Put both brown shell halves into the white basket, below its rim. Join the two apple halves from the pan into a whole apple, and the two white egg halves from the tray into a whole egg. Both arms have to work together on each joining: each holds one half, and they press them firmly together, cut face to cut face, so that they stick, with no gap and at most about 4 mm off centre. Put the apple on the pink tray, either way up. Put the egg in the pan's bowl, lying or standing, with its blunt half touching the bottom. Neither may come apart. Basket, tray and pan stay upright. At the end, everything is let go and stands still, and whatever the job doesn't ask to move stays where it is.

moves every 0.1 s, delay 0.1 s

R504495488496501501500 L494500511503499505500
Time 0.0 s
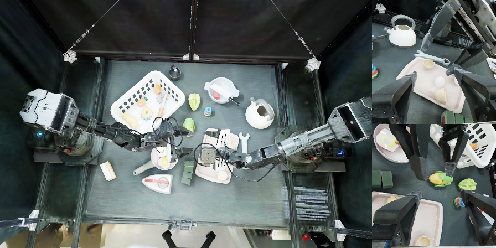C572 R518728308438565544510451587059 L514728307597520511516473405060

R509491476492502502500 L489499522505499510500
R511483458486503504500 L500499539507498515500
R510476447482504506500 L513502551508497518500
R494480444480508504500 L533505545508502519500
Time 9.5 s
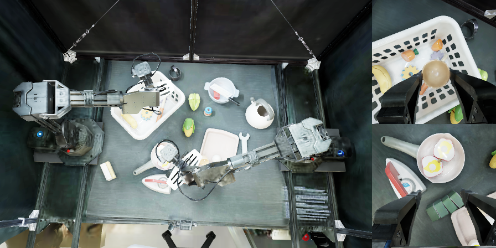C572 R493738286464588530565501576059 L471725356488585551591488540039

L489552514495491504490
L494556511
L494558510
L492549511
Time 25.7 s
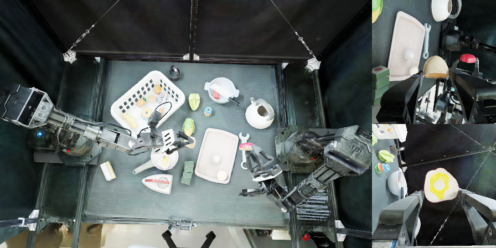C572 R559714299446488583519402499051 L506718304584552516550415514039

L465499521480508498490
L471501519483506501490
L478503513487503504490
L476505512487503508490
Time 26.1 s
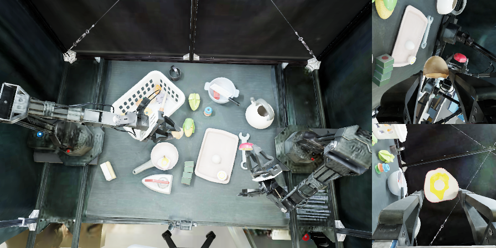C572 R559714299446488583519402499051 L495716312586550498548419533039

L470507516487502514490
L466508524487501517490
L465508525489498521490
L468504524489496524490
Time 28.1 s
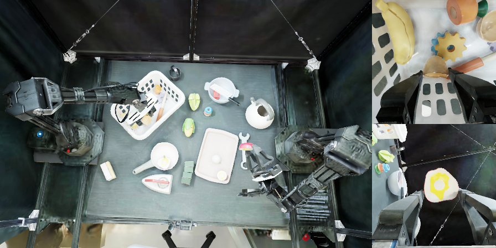C572 R559714299446488583519402499051 L461754336503600498569499573039

L498506496
L498506496
L498506496
L499505496
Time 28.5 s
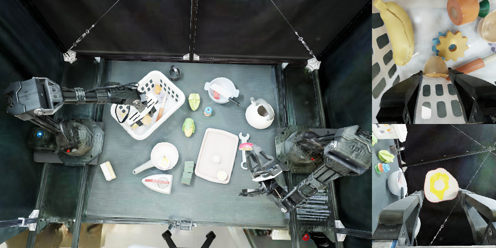C572 R559714299446488583519402499051 L461755336503600498569499573039

L499503497
L499502497
hold
hold
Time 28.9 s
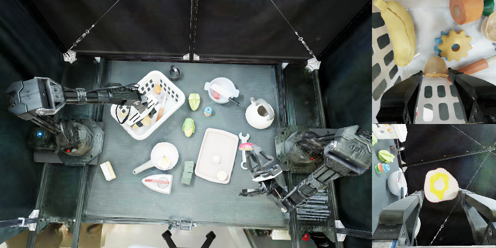C572 R559714299446488583519402499051 L460756335502600497569501572039

hold
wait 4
L500500501500500500516
L501499500500500500516
L500500500500500500512
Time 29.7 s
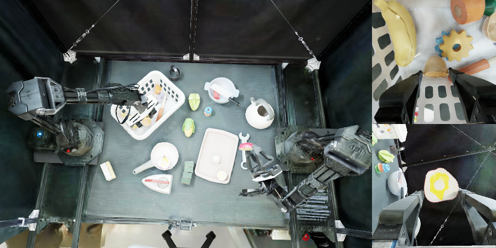C572 R559714299446488583519402499051 L460756335501600497569501572047

hold
hold
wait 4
L500492501
L500485501
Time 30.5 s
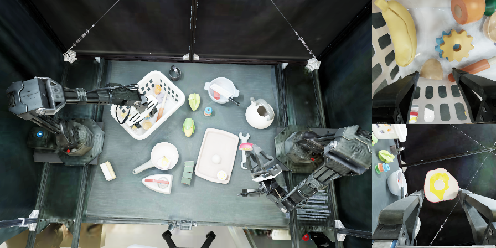C572 R559714299446488583519402499051 L460756335501600497569501572053

L501467501
L504453503
L503441503
L503435503
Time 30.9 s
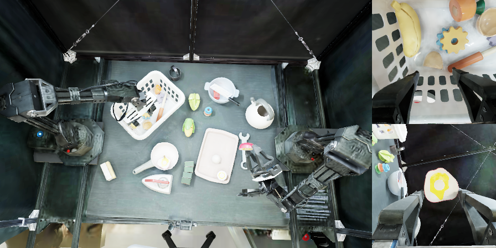C572 R559714299446488583519402499051 L460746334500600496570502572053

L503435503507505494506
L503437503512510490506
L506444501523520481500
L507451500530527476500
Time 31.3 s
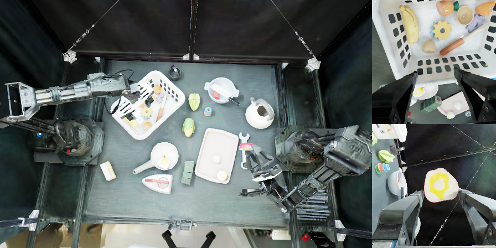C572 R559714299446488583519402499051 L460725335508600506575490565058

L508456498533531473500
L507459498534531473500
L508460498534530474500
L509460496533530476500
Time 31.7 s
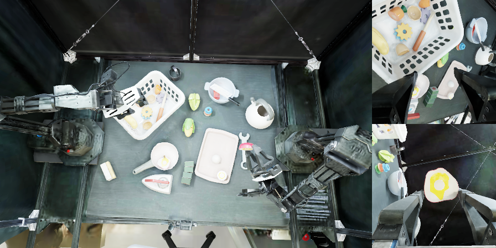C572 R559714299446488583519402499051 L462711334541586529582451530058

L511461492533530478500
L512462489533529479500
L516468481533529483500
L519473476533528485500
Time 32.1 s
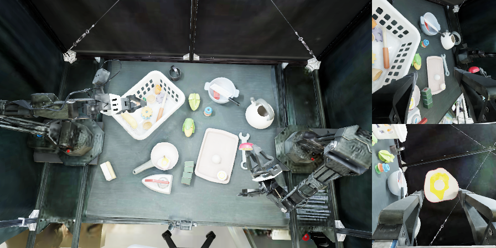C572 R559714299446488583519402499051 L465695331578551535561426472058

L522481470533528489500
L523487468533528492500
L523496466533528495500
L523503466532527497500
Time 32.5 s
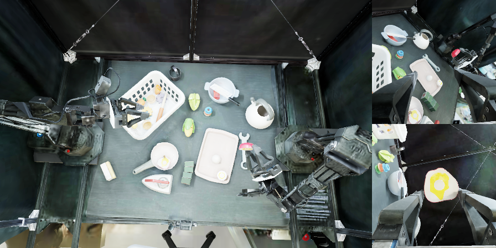C572 R559714299446488583519402499051 L472688321594527521534438429058

L522514467531526500500
L520520470530526502500
L517529475529525505500
L515535481528524507500
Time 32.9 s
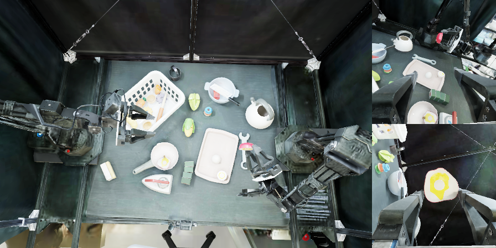C572 R559714299446488583519402499051 L478690310598522501509465407058

L511539486526524509500
L508541489525524510500
L506541494522523510500
L505541495520524511500
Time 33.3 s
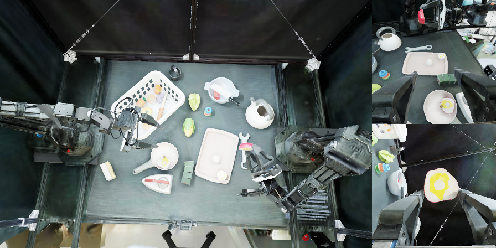C572 R559714299446488583519402499051 L482705303591535479477500403058

L505538497517525512500
L505536498516526512500
L504535499514528513500
L504535500513529513500
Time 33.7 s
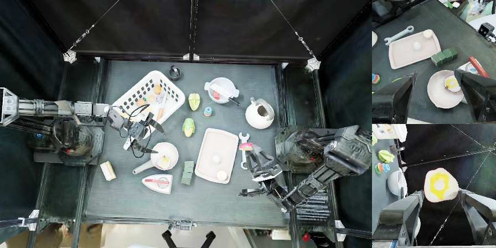C572 R559714299446488583519402499051 L482719301577553464450514414058

L503536501511532514500
L503535500510533515500
L503536501510536516500
L502537501510538516500
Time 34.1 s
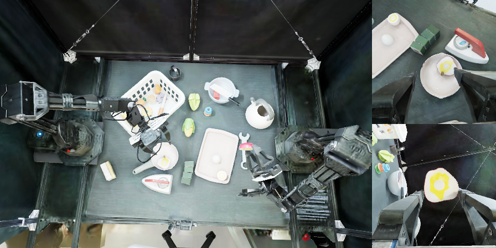C572 R559714299446488583519402499051 L482733300548571448419513443058

L502537501509539516500
L501536500509540516500
L502526500507532512500
L502517500505523508500
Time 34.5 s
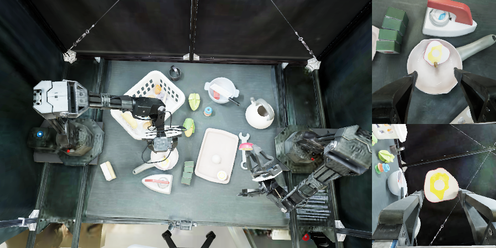C572 R559714299446488583519402499051 L482748300505584445401498487058

L503507500502512504500
L504500500501505501500
L504496500
L505495499
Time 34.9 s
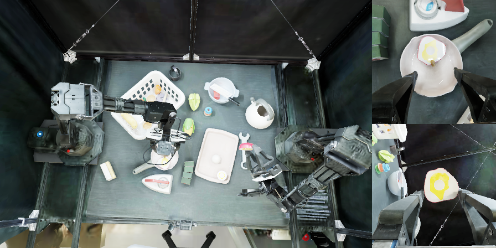C572 R559714299446488583519402499051 L481753301487586450401489507058

L504496498
L504495499
L503496499
L502497499
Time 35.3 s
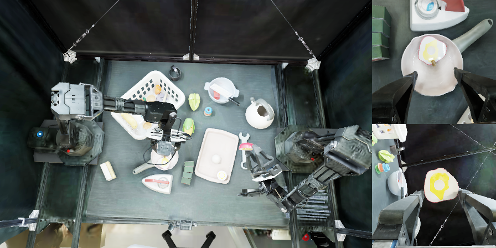C572 R559714299446488583519402499051 L482753300487586451401490508059

L502498499
L502499499
hold
hold
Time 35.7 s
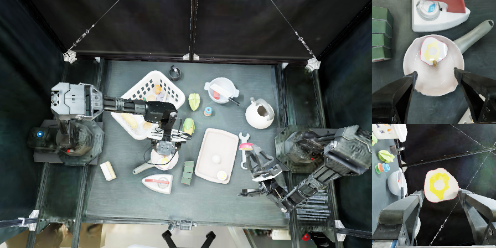C572 R559714299446488583519402499051 L482752300488586450401490507059

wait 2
L500504496502503495500
L499507493503507490500
L497513490504507491500
L495518489503505493500
L495520491502503497500
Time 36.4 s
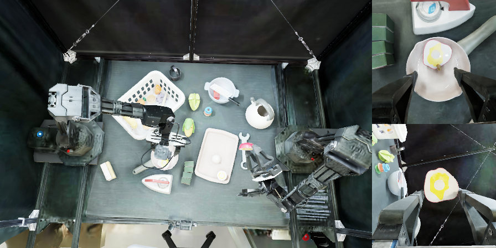C572 R559714299446488583519402499051 L483755297493588453401500514059

L495518492
L494514490
L492512488
L493508490
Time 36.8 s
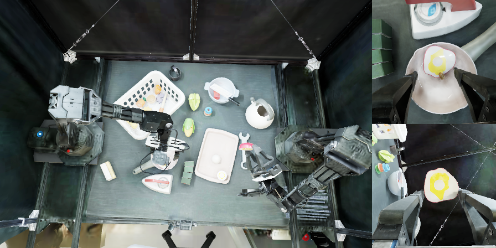C572 R559714299446488583519402499051 L483759295496589455401503516059

L493508494
L494507497
L494506499
L493506500
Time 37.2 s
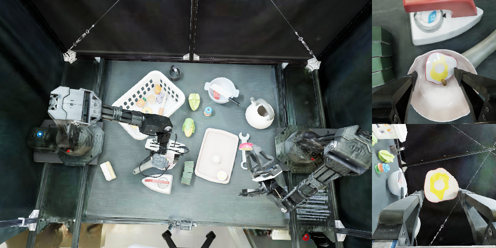C572 R559714299446488583519402499051 L483760292496589455401504517059

L493506500
L494506500
L495504501
L497503500
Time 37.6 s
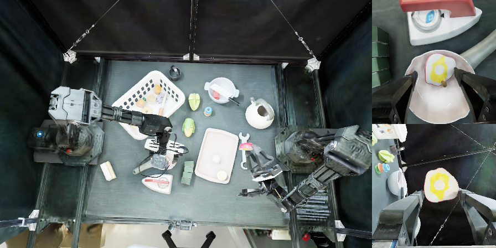C572 R559714299446488583519402499051 L482761292495589455401502516059

L498502500
hold
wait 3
L501497507
L502495513
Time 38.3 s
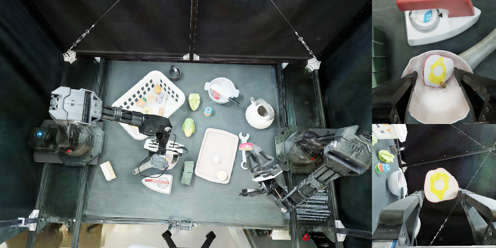C572 R559714299446488583519402499051 L481761292494589455401501516059

L503487516
L506478518
L507472515500505494500
L508471513499511489500
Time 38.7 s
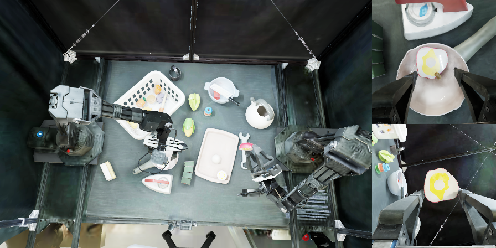C572 R559714299446488583519402499051 L480758296491589454401499517059

L506478508498522482500
L505485505498531476500
L503489502498535474500
L500494502498536475500
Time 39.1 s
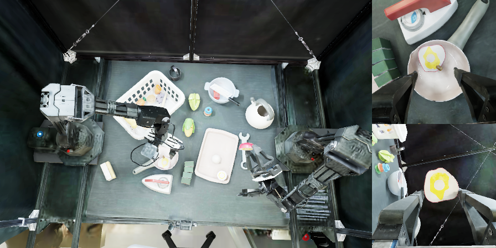C572 R559714299446488583519402499051 L481753297496588454414520546059

L499496502499530479500
L500496502499524482500
L501496503500513489500
L501497504500504495500
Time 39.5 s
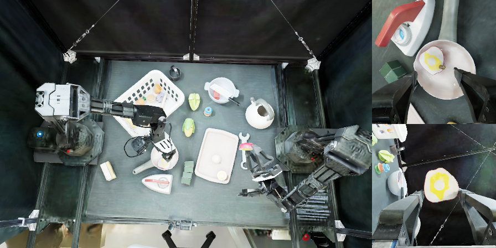C572 R559714299446488583519402499051 L481752296499588452444539573059

L501497504
L501497504
L501497505
L501497505
L500498504
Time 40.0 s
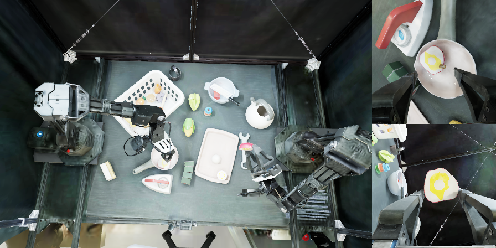C572 R559714299446488583519402499051 L481752296501588452446540574059

L500499502
hold
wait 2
L500500501501491504500
L500501501502483509500
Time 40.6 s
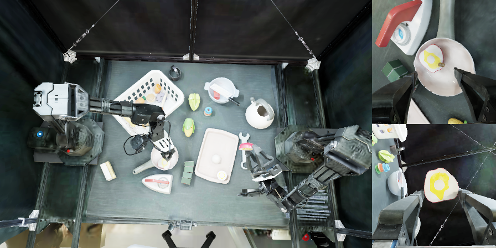C572 R559714299446488583519402499051 L481751297501588453445540573059

L500501500502472515500
L500502499502465518500
L501501498503462519500
L502500497503461518500
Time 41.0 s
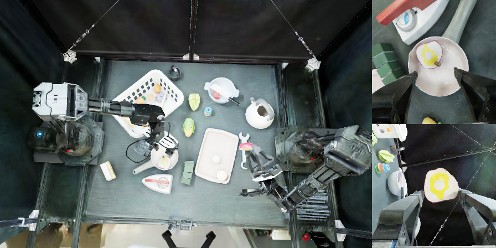C572 R559714299446488583519402499051 L481752299502590455415525546059

L502500496503467515500
L502499497502473512500
L503499496501486506500
L504498496501495501500
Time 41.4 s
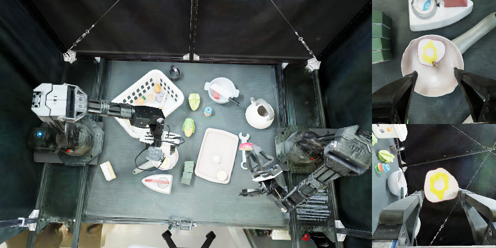C572 R559714299446488583519402499051 L480753299502591459401506510059

L504498496
L504497496
L504497495
L503498495
